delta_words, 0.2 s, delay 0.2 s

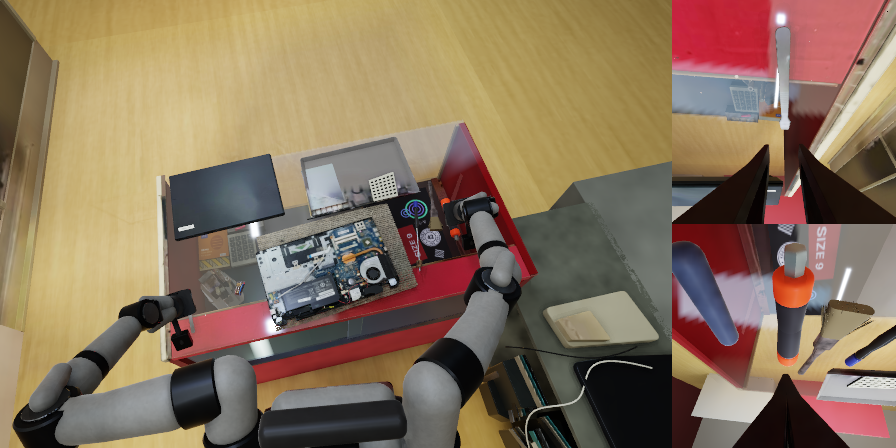R 336 1084 611, 2 87 50, -98 12 -17, 0. L -449 1095 331, -13 93 35, -94 -1 -33, 23. Camera 1162, -2 88 47, 100 2 0

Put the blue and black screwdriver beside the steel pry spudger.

R right 2 down 11 near 18 tipnear 2 tipleft 3 open 21 L right 0 open 1
